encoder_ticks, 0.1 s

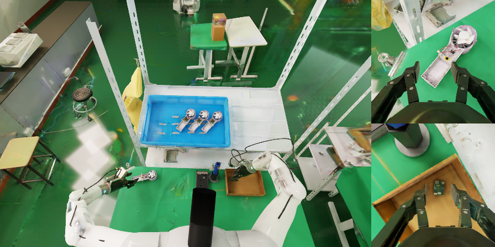R joints 105 -47 -84 47 -78 -66 32, 484 -289 52, 18 27 -94, 83 -55 0, 44. L joints -67 28 38 -35 53 64 4, 483 385 68, 58 -45 -68, -61 -79 0, 59. Camera -78 49 1335, 63 -1 -78, -1 -100 1
3242,1517,1091,2585,1158,1295,2417,44,1290,2369,2485,1645,2656,2780,2097,59

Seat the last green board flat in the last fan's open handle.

3247,1504,1084,2578,1149,1292,2430,45,1302,2383,2474,1665,2647,2778,2125,60
